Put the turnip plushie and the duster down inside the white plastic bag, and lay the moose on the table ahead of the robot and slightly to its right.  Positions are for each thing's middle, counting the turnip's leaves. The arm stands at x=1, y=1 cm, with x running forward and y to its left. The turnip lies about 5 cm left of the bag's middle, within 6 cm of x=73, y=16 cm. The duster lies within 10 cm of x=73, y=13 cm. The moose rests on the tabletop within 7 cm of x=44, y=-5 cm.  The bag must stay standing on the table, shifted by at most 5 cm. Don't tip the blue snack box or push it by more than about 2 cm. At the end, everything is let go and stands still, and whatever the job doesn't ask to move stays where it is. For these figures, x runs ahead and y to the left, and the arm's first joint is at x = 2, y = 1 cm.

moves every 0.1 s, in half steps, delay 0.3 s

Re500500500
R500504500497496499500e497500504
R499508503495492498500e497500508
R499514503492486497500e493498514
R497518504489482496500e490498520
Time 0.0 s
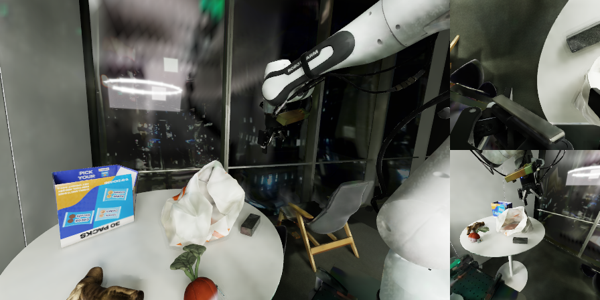C508 R553528443509595529418524448087e600454318

R496522506485476496500e489498527
R494526507483472497500e485498534
R494528510480468496500e482498542
R491530513479464497500e478498548
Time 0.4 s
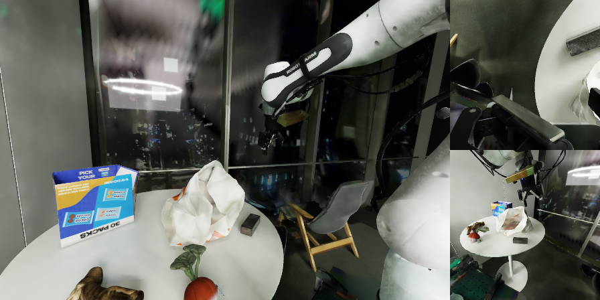C508 R553530443509596527422524443087e600454319

R488530517476460496500e475498554
R486534518474456497500e471500560
R485536520472452498500e468502564
R485538520473448499500e467504566
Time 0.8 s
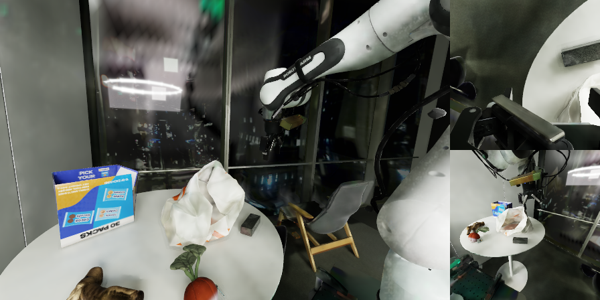C508 R552536443507598520434519428087e598454324

R483540521471446500500e465506567
R483542521472444502500e464508570
R481544520473442504500e463510571
R481546520472440507500e461512572
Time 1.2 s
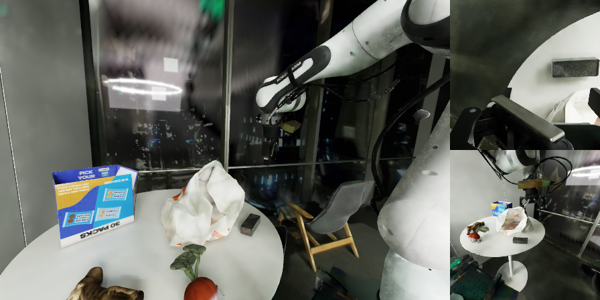C508 R551542444506599510451511414087e595454330

R481548520473438508500e461516572
R481548520474438510500e459518572
R480548523476438514500e459520572
R480548523476438516500e459524572
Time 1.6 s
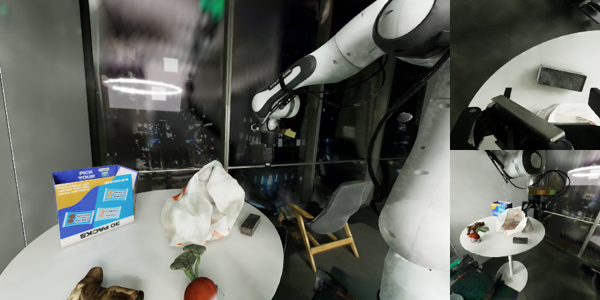C508 R550550445503600498477499403087e590455338

R482548522477438517500e458526571
R480546523478438519500e457528569
R479546521481440520500e458530566
R477544522481440520500e458532566
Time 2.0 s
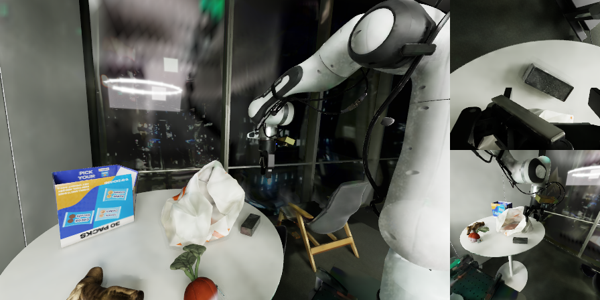C508 R548560446499599485512485402087e585457347

R476544520483442521500e459534563
R476542520484444523500e460534561
R479542521485446525500e463536557
R481540520487448524500e464536555
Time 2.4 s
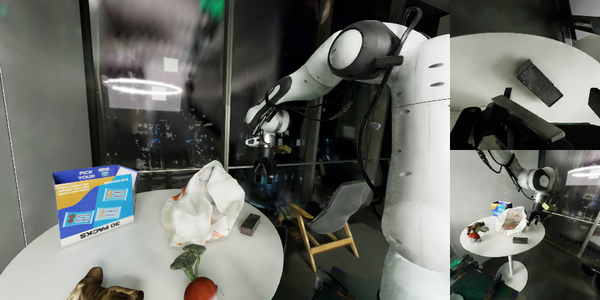C508 R546567447496597476538480410087e581460354

R481536520490450525500e467536551
R480534518490454525500e467534547
R480530518491458524500e470534543
R482526517492462521500e472532540
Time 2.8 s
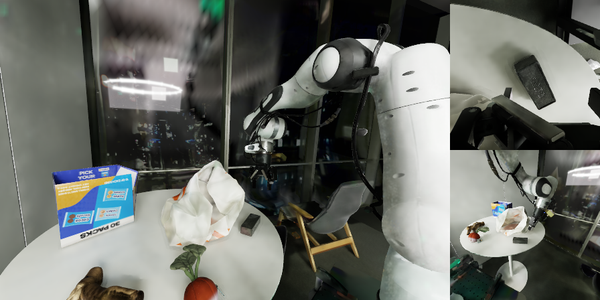C508 R544575448493595468563479425087e577464361

R484524517494464520500e475530536
R484520517493468519500e477528531
R484516514495472518500e480526527
R487510515496478515500e482522524
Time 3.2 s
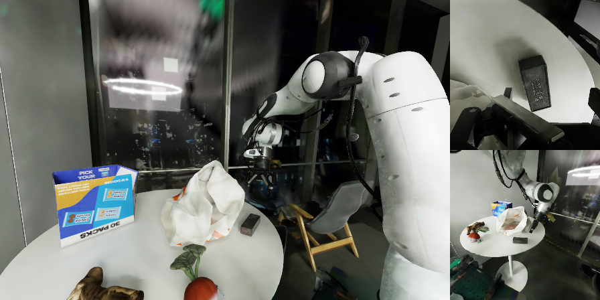C508 R543581448490592463578484440087e573468366

R488506512497482512500e484518518
R488500512498488510500e489514514
R490496511499492507500e492510511
R490492511498496505500
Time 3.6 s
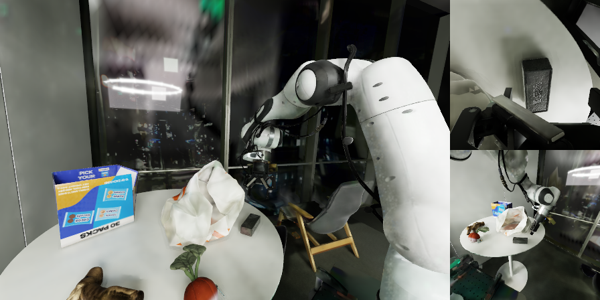C508 R542585449489591459587489452087e571471369

R492490511
R491490509
R493492508
R494494507
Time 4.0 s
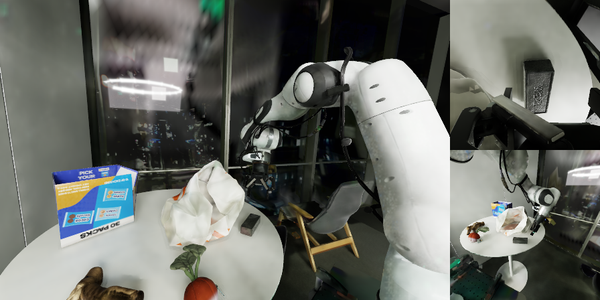C508 R541585449489590459588490454087e570472370

R496498506
R497500504
hold
hold
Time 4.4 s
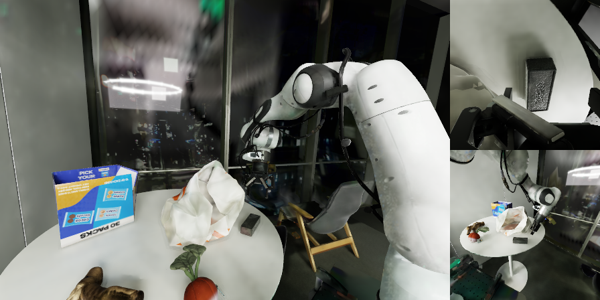C508 R540584450487590458588491454087e570472371

hold
hold
hold
R498524486501500502482
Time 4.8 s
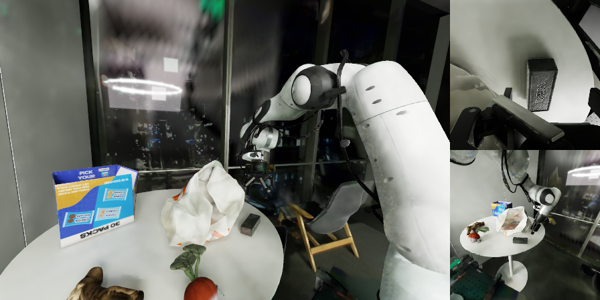C508 R540584450487590458589491455087e569473371

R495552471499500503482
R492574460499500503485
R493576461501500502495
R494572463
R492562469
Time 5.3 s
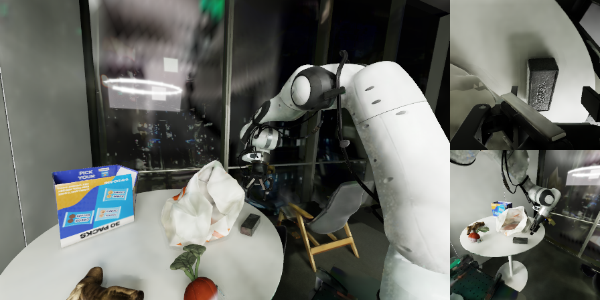C508 R539588448487589457589491455069e569473372

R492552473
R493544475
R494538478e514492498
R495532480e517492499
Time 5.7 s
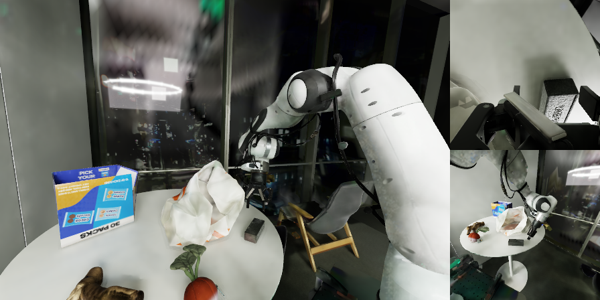C508 R539597444487589456589490455070e567475372

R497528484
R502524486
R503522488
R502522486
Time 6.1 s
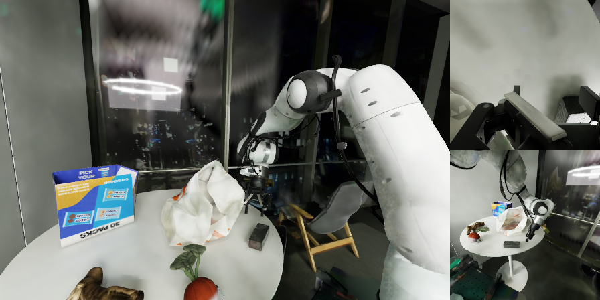C508 R537602442486589456589491455070e567475373

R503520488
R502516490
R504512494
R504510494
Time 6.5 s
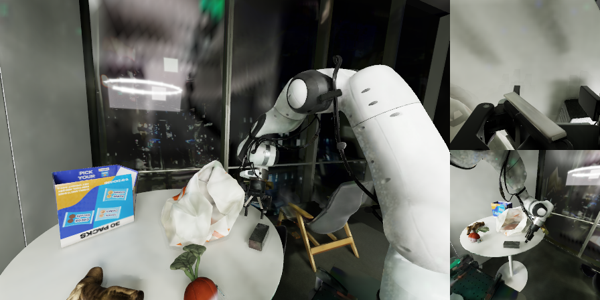C508 R537604440486589456589491455070e567475373

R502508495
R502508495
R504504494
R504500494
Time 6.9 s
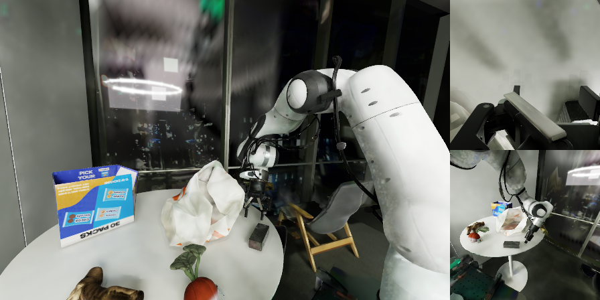C508 R537605440486589456589491455070e567476373

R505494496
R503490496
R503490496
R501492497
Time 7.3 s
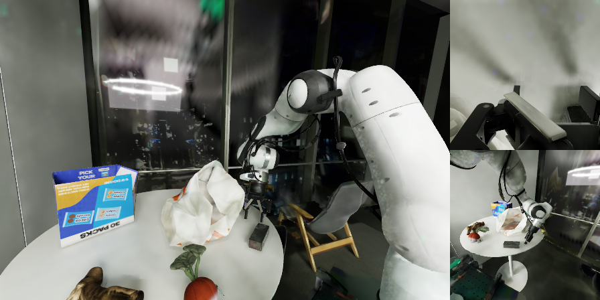C508 R537607440486589457589492455070e567475373

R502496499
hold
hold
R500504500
